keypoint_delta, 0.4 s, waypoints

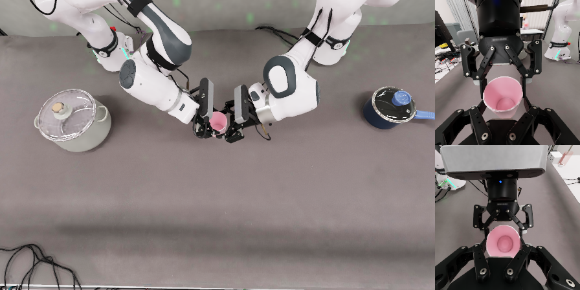R -32 718 347, 58 82 1, 0 1 -100, 76. L -34 746 349, -82 57 0, 0 1 100, 88. Camera 935, -4 94 35, 100 4 0

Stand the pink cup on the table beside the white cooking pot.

R438500508499502459499500538 L541473499499499505500500496
